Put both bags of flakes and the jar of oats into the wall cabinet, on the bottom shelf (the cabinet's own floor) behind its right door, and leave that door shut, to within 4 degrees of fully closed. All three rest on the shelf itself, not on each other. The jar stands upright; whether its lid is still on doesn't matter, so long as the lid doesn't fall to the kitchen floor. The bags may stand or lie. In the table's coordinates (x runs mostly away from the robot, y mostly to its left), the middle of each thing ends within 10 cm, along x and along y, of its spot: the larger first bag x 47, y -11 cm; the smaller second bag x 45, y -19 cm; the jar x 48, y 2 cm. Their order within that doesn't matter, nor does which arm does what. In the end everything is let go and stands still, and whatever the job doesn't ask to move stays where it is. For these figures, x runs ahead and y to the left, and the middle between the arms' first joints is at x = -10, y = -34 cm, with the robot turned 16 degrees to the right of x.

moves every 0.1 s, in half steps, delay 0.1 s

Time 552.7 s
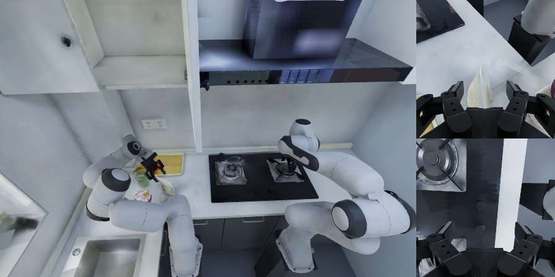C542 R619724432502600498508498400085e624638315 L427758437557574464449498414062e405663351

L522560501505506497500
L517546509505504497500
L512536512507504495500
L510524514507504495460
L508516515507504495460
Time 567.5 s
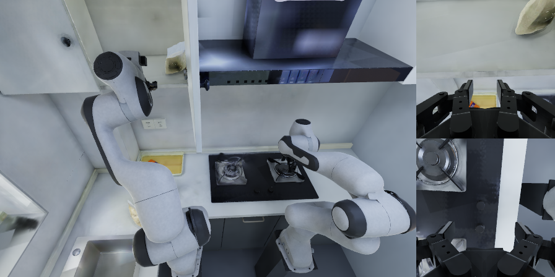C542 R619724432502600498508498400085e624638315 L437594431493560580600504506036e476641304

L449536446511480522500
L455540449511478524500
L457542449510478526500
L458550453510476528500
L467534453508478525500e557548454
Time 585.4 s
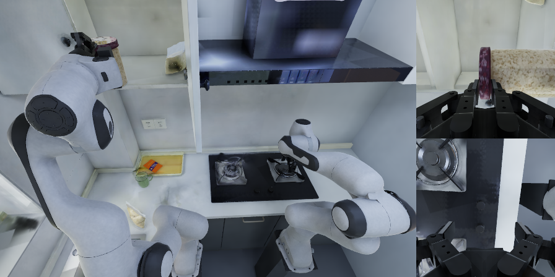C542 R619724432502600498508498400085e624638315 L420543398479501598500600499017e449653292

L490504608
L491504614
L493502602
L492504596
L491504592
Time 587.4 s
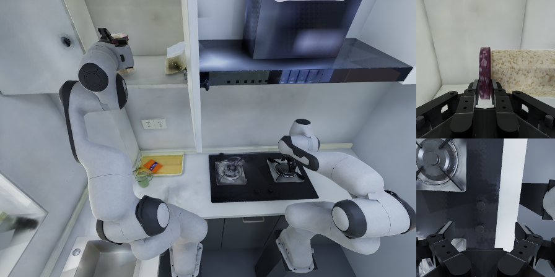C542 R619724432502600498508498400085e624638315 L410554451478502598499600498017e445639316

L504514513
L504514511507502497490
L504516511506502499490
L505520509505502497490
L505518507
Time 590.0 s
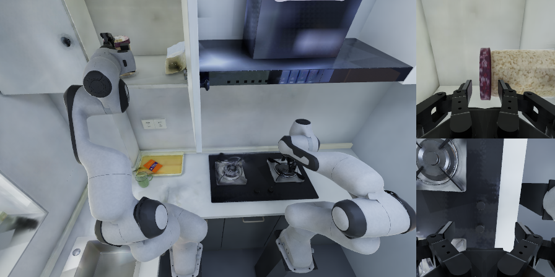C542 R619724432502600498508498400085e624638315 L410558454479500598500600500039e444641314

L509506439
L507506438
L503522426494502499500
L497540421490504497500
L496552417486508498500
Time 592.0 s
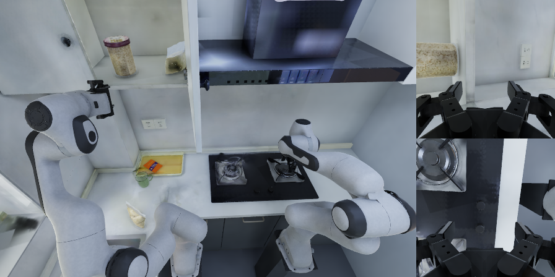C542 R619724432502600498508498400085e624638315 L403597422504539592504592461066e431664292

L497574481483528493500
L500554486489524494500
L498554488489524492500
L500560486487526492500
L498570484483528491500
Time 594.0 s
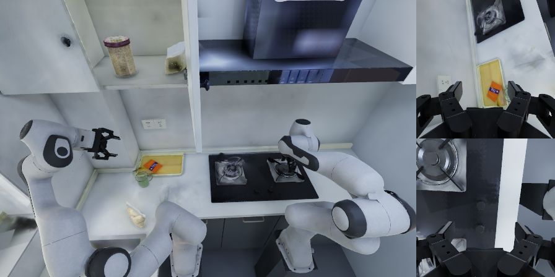C542 R619724432502600498508498400085e624638315 L396658410546575549489559420066e419674294

L498558488484522487500
L499540494488518488500
L497546495487516490500
L495550493485516490500
L492562489483518491500
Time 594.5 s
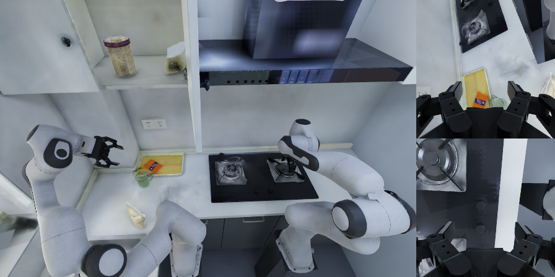C542 R619724432502600498508498400085e624638315 L396671407555576534484549414066e415676296

L489548492487514494500
L485554494487514494500
L483562491484516496500
L481572489480518497500
L481554493484514498500
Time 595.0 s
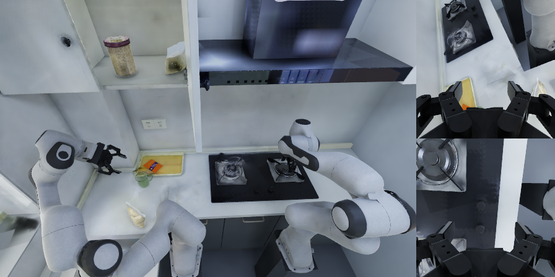C542 R619724432502600498508498400085e624638315 L396685405563575519478540411066e412678299

L481556493484514498500
L477560489482516497500
L474570482480518497500
L474552486486514498500
L472552486484516498500
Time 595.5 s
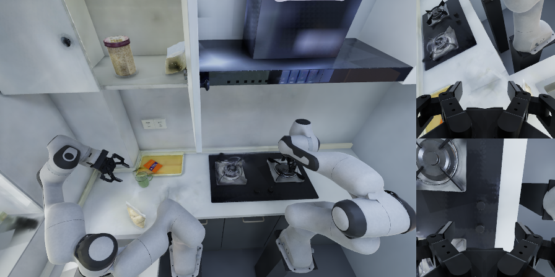C542 R619724432502600498508498400085e624638315 L396700402567574502470529409066e408680304

L468554483482516497500
L464564481480520497500
L466544487486514498500
L466546487484514498500
L462550484484516498500
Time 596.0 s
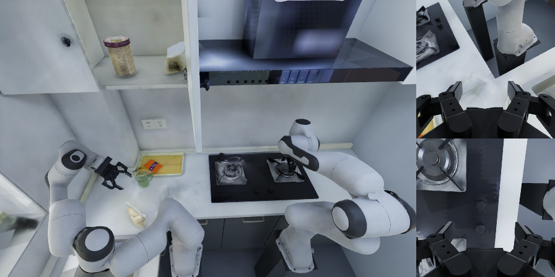C542 R619724432502600498508498400085e624638315 L394715399569570485461519410066e403682309

L461560478480518497500
L464542485486514498500
L464546485486514498500
L464550483486514500500
L463556478484516500500
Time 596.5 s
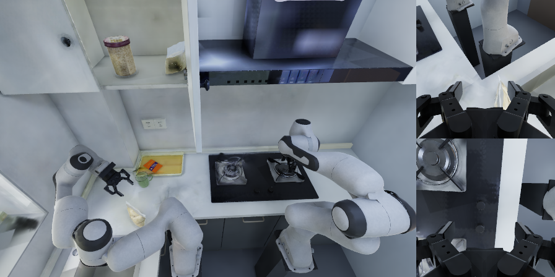C542 R619724432502600498508498400085e624638315 L392729397568566468451509413066e399685315

L466544483488512498500
L469536487492508499500
L471528490496504499500e499482520
L471524488498504500500
L473520488
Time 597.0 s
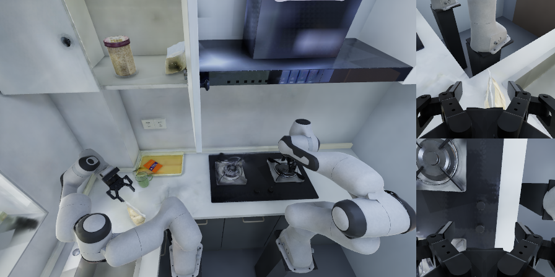C542 R619724432502600498508498400085e624638315 L391741395565562457444501417066e397687320

L475516490
L477512493502500500500
L479510495
L480510497
L480512497504500501500
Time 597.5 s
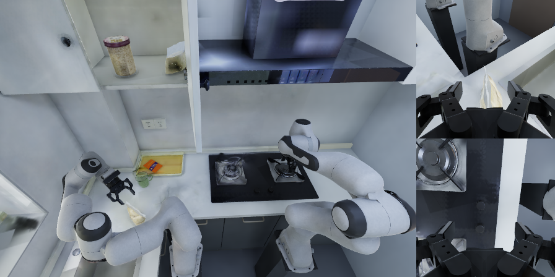C542 R619724432502600498508498400085e624638315 L390745393565561454443499418066e396687321

L480512497
L482508499
L484504502
L484500502506498499500
L484498502506498499500
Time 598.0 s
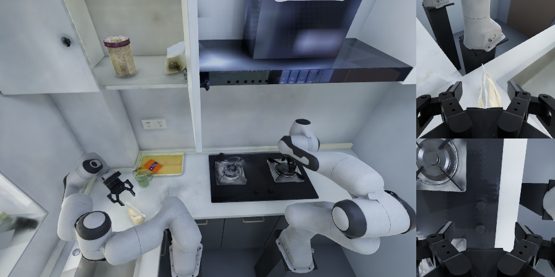C542 R619724432502600498508498400085e624638315 L390748392564560452442497419066e396688322

L484496502506498499500
L482496499508498499500
L482494499506496501500
L484494498
L487494494
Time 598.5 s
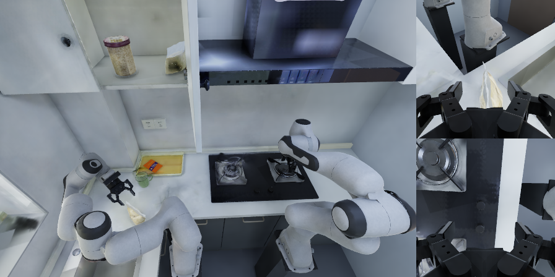C542 R619724432502600498508498400085e624638315 L389748393565561454442500419066e396688322

L493494495
L497494495
L502496498
L504496501
L506498501
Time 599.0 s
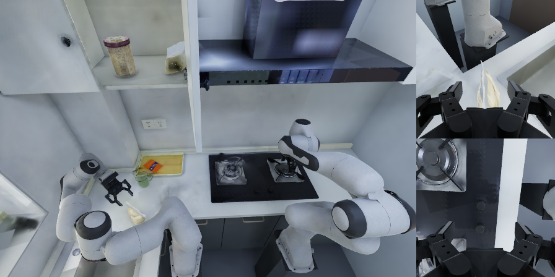C542 R619724432502600498508498400085e624638315 L387748392564562455443500418066e396687321

L508500501
L508500503
L508500503
L508500503
L508500503
L508498503
L506498503
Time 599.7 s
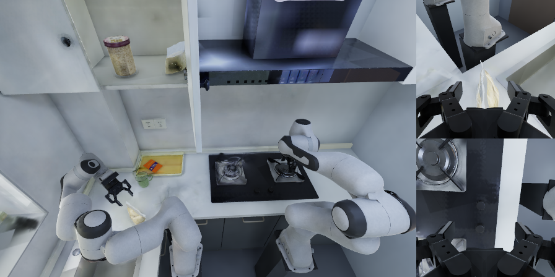C542 R619724432502600498508498400085e624638315 L387748392564562455443499418066e396686322

hold
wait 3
L513526494500504500500
L528552486500506500500
L535568481500510500500
L536580475500510500500
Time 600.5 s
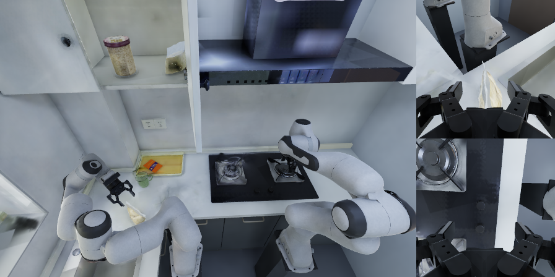C542 R619724432502600498508498400085e624638315 L390750392565561454442500419066e396686321

L528586474502510502500
L518578476505508505500
L511570483507506505500
L504554488508504503500
L499544492508504503500
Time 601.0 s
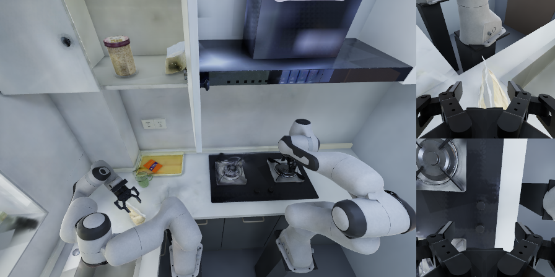C542 R619724432502600498508498400085e624638315 L396762389564559450439499421066e396689319

L495532495508504503460
L492524497507504505460
L492518499505504505460
L492516499505504505460
L492516499505504505468
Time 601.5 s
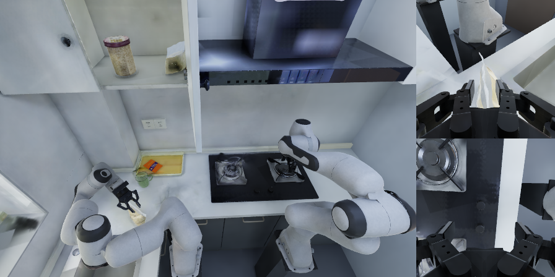C542 R619724432502600498508498400085e624638315 L397765388564559450439499421027e396691318

L492516499505504505477
L492516497505504505481
L492516497506502503481
L492516497504502503481
L492516497
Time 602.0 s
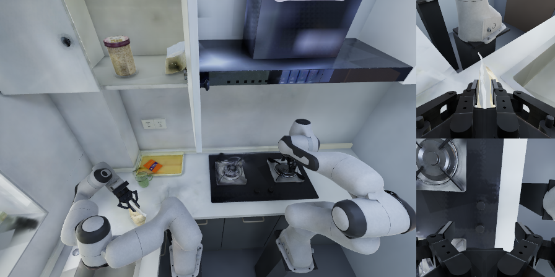C542 R619724432502600498508498400085e624638315 L397765389563560451438500421019e396691318

L492516497
L492516497
L492516497
L492498497
L492480497
L492452497
L494424497
L497408495
L501400494
L503422494
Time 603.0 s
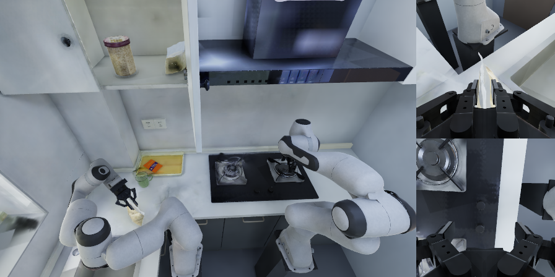C542 R619724432502600498508498400085e624638315 L395758389561563451437501422018e397690316

L503444494494498497490
L503464494492496497490
L505470495492496497490
L505470495492496497490
L505472495492496497490
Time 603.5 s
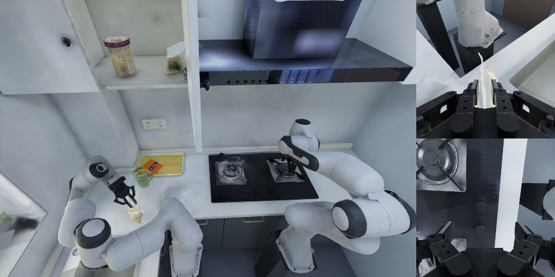C542 R619724432502600498508498400085e624638315 L396753389560564452437502423018e398688315

L501474496494498497490
L496480497
L494488499
L496494501
hold
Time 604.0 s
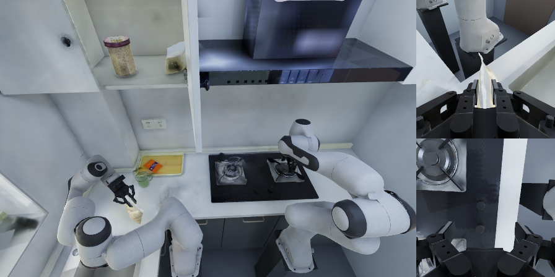C542 R619724432502600498508498400085e624638315 L396749388562561451438500421018e398686316

hold
L499504504
L499504504
L500504502
hold
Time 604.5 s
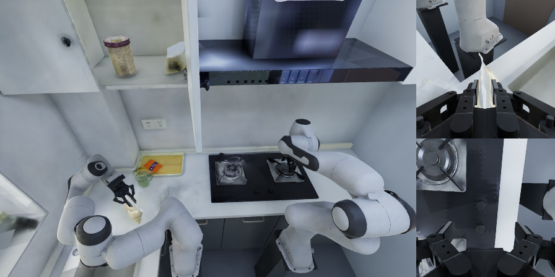C542 R619724432502600498508498400085e624638315 L396749388562561451438499422018e398685316

hold
hold
L500504500
hold
hold
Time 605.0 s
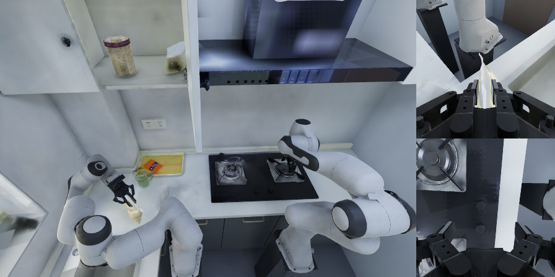C542 R619724432502600498508498400085e624638315 L396749388562561451437500422018e398685316

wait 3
L504458503500494500490
L507414505500490500490
L513368510500480502490
L515342510499470506490
L519334507499462508490
L521334505497456508490
